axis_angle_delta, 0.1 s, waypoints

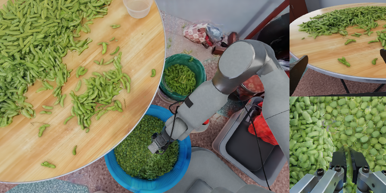R 297 -23 506, 3 38 -93, 100 -9 0, 9. L 418 351 906, 93 -21 -29, -22 -98 0, 100. Camera 356 -15 1517, 16 -16 -97, -70 -71 1

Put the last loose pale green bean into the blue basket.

right position: 0.0 0.0 0.0; rotation: 0.82 -0.05 0.57 0.4; gripper: 1.6
left gripper: 10.0
